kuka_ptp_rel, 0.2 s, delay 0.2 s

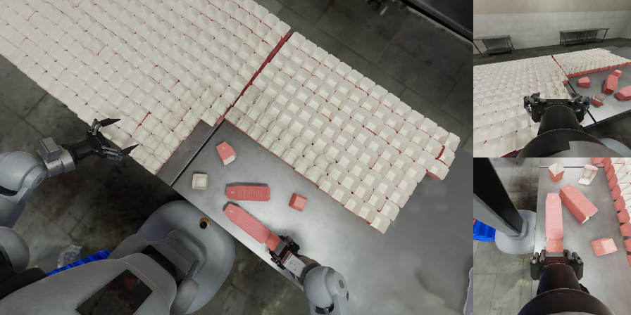R joints -15 15 -58 109 15 -20 -48, 304 -263 27, 0 35 -94, 100 0 0, 52. L joints 128 -71 -74 -136 -27 30 30, 308 344 190, 80 -21 -57, -27 -96 -3, 102. Camera 355 -54 975, 12 9 -99, 61 -79 0

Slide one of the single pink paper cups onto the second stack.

R: PTP_REL {A1 -0.05, A2 0.49, A3 -0.01, A4 0.20, A5 0.04, A6 -0.63, A7 0.23}
R: GRIP(42.4)
